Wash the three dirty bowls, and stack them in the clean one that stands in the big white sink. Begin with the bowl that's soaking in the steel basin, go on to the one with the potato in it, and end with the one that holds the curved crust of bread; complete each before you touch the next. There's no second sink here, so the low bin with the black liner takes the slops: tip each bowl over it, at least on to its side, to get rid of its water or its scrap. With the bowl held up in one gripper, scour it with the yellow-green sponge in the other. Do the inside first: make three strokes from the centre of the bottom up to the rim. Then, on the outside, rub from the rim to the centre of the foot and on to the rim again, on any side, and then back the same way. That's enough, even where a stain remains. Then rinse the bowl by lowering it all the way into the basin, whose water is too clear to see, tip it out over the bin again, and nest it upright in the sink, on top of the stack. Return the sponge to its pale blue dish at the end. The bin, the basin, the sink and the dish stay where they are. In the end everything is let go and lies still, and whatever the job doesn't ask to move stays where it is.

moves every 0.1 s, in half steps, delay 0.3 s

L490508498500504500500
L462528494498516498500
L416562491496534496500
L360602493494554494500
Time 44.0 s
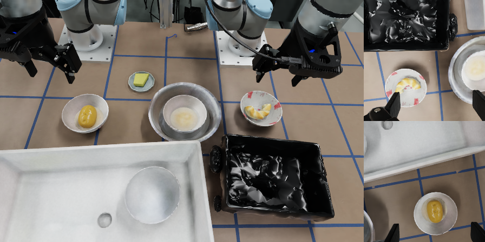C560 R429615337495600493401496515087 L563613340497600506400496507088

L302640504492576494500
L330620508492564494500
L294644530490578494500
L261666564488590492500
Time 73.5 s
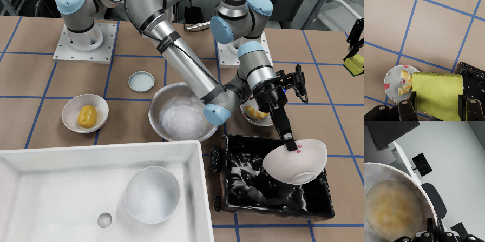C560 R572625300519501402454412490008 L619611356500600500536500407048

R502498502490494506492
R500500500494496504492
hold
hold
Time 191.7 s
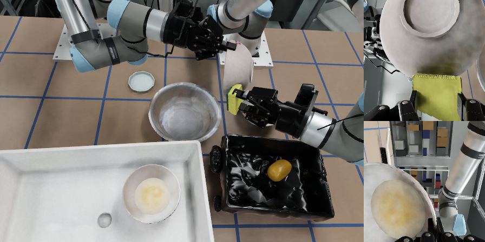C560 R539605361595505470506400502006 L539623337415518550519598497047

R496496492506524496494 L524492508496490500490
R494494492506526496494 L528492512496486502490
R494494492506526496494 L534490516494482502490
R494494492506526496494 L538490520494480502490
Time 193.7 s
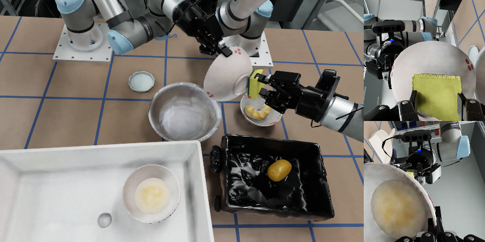C560 R535606355562509422495401485006 L554621348418518555519598497047

R490498494508528496494 L512498540498498500490
R490498494508526496494 L508500542
R492498496506524496494 L504502540498496500490
R494498496504520498494 L500504538
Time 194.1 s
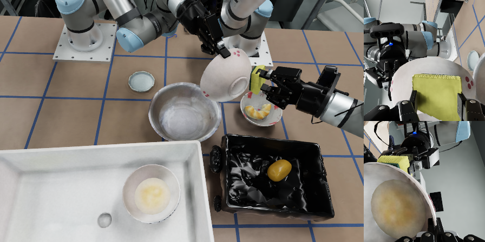C560 R533606354552510415492402483006 L556621353419517556519598497047

R494498498504518498494 L498504536498496500490
R496498498504516498494 L498504534
R496498498504514498494 L498502530498496500490
R496498498504514498494 L498502528
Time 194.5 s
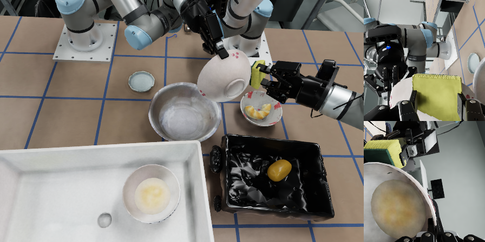C560 R532606353543512411489402482006 L556621357418517555519598497047

R498498498502512498494 L498502524498496500490
R498498498502510498494 L498502522
R498498500502510498494 L498502520
R498498500502506498494 L498500514
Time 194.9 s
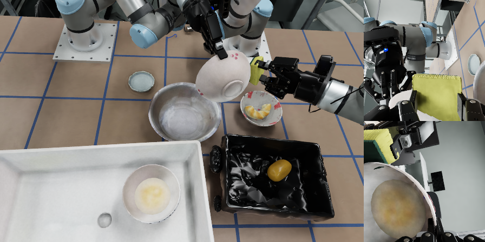C560 R531606353538513408487403481006 L556621361417517553518598497047

L502500512
L506498508
R502496500 L508498506
R502496500 L510496506
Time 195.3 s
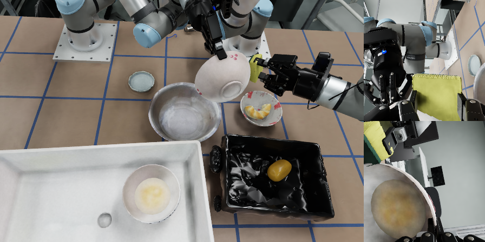C560 R531607353534514407486403480006 L556622363417517552518598497047

R502494500 L510496506
R502496500 L508496506
R502496500 L508496506
R500496500 L508496506
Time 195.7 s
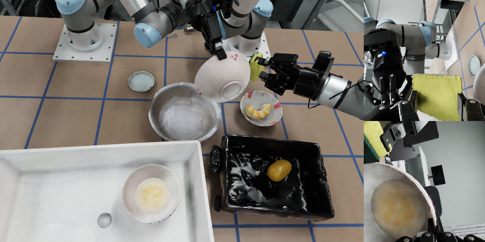C560 R531607353534514407486403480006 L557622364417517552518598497047

L508496504
L508496504
L508496504
L508496504
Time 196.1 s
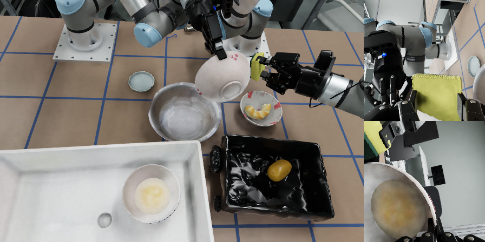C560 R531606353534514407486403480006 L558621365417517552518598497047

L508496504
L508496504
L508496504
L506498504
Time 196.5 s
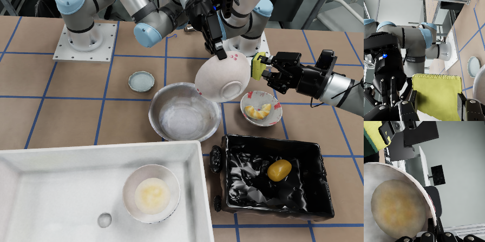C560 R531606353534514407486403480006 L559621365417517552518598497047

L504498504
hold
hold
hold
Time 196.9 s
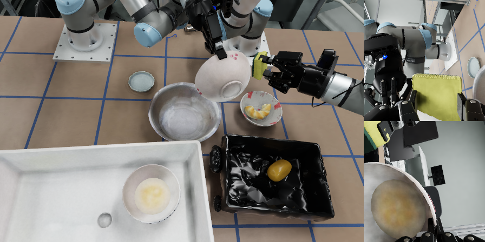C560 R531606353534514407485403480006 L560621365417517552518598497047

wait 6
L504502500494500498490
L514510504482504494490
L534520508464510486490
L558530511444518479490
L586540509426526467490
L614542501410534455490
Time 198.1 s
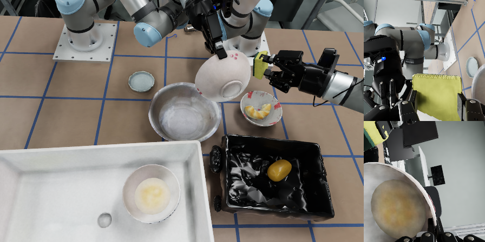C560 R531606353534514407485403480006 L560621366417520552520598493047

L644536487397542445490
L670522472393546433490
L690498458393548423490
L702470448397546417490
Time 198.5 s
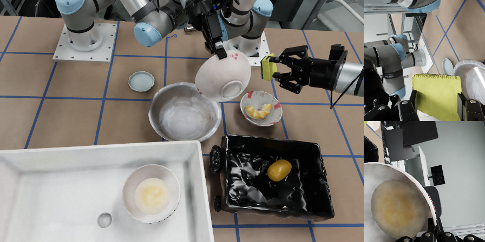C560 R531606353534514407485403480006 L569626367426545550529589464047

L703440446405544413490
L696416448417538415490
L676400456431532421490
L646400467445524431490
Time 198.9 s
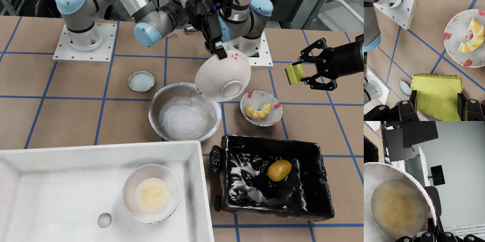C560 R531606353534514407485403480006 L591627363454582533539552424047

L608418479461516448490
L570442487476510466490
L540466494486504480490
L520482498492502490490
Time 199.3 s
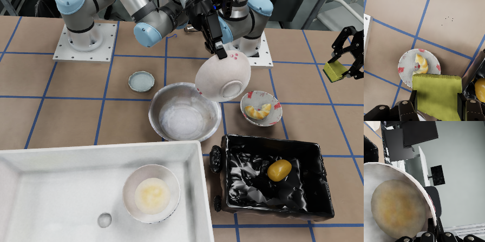C560 R531606353534514407485403480006 L612617357488599508538512408047

L508492498496500496490
L504498500
hold
hold
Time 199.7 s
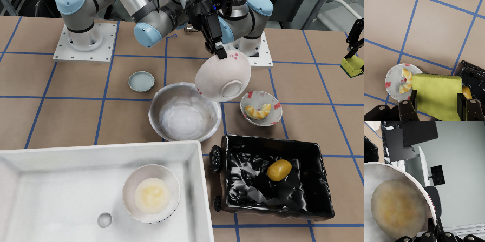C560 R531606353534514407485403480006 L619611356499600501536501407047

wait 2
R502502500
R502508494504500498494
R502518488510500494494
R500530480518500490494
R500546472528502486494
R496560466536502480494
R490574462546506476494
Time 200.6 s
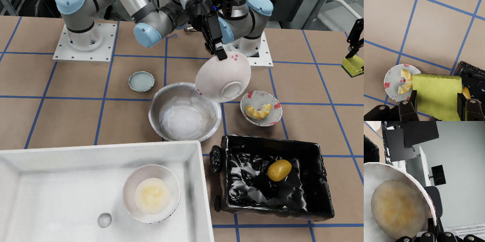C560 R531607352534515407485404479006 L619611356499600500536500407047

R486588458554508471494
R478600458562512465494
R470612460570518463494
R462624466576524459494
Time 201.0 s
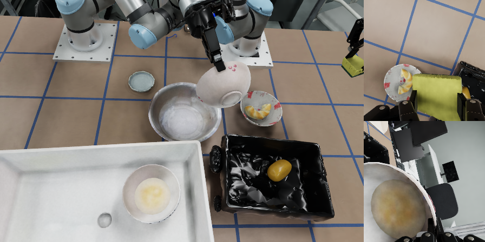C560 R531614348535526410477409466006 L619611356499600500536500407047

R452632474582530457494
R444636485588538455494
R434638497592546453494
R428638509596554453494
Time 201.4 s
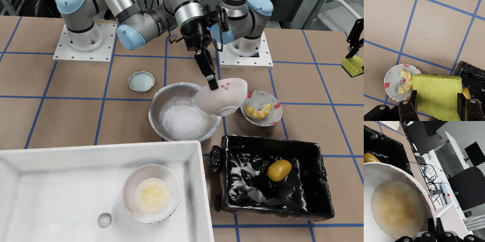C560 R528627343534545417462426444006 L619611356499600500536500407047

R422634523596562453494
R418628535598568455494
R418618547596572459494
R419608557596576461494
